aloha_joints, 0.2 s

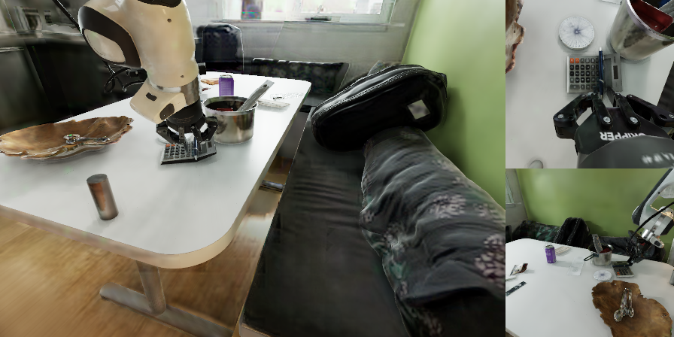R joints -13 31 10 -124 69 163 57, 590 -31 48, 33 31 -89, 78 -63 7, 29. Camera 262 -500 319, 66 55 -51, 65 -76 4
[-0.224, 0.544, 0.167, -2.157, 1.196, 2.848, 0.986, 0.32]

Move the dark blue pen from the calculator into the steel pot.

[-0.231, 0.590, 0.178, -2.127, 1.225, 2.863, 0.947, 0.33]
